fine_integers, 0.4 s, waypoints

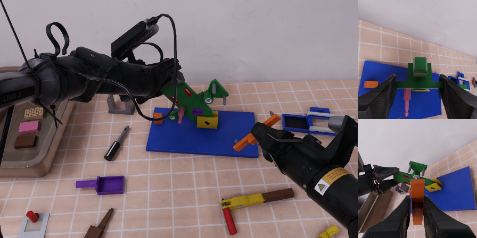R 341 -117 157, 87 43 -24, 16 -71 -68, 14. L 499 49 137, 60 -53 -60, -7 -78 62, 56. Camera 14 18 543, 68 2 -73, -1 -100 -3
34109,-11689,15714,-20046,3241,-12965,1370,49910,4886,13719,23441,1916,8114,5589

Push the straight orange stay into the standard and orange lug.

34099,-11671,15696,-20047,3231,-12968,0,49433,1407,15770,25919,527,9218,4476
